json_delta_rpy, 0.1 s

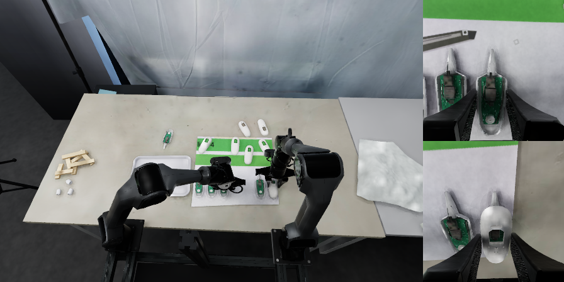R 229 -270 35, -25 0 -97, -1 -100 0, 36. L 222 -68 22, 23 -1 -97, 1 -100 2, 37. Camera -164 -47 931, 55 4 -83, 5 -100 -1

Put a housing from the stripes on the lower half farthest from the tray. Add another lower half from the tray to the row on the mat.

{"right": {"grip": 0.31}, "left": {"grip": 0.31}}
